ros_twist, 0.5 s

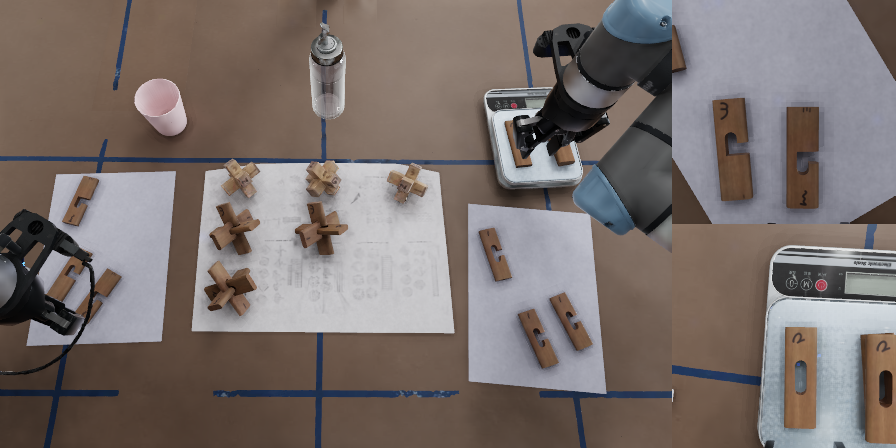R 571 -356 98, 0 1 -100, 11 -99 0, 42. L 313 376 64, -1 0 -100, -49 -87 0, 46. Camera 182 -25 809, 34 -1 -94, 0 -100 1

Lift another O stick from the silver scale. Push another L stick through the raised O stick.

right_twist: {linear: {x: 0.031, y: 0.004, z: -0.061}, angular: {x: 0.00, y: 0.00, z: 0.00}}
right_gripper: {position: 0.042}
left_twist: {linear: {x: 0.018, y: -0.011, z: -0.072}, angular: {x: 0.00, y: 0.00, z: 0.00}}
left_gripper: {position: 0.046}
